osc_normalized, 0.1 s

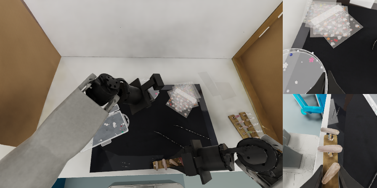R 297 -41 54, -6 71 -70, 99 11 2, 21. L 507 13 62, 19 -69 -69, -97 -25 -1, 4. Camera 297 84 508, 46 -7 -88, -3 -100 6

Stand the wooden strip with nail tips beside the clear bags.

[0.095, -0.086, 0.006, 0.004, 0.003, -0.140, 1.00, 0.017, 0.102, 0.005, 0.001, 0.001, 0.119, 1.00]
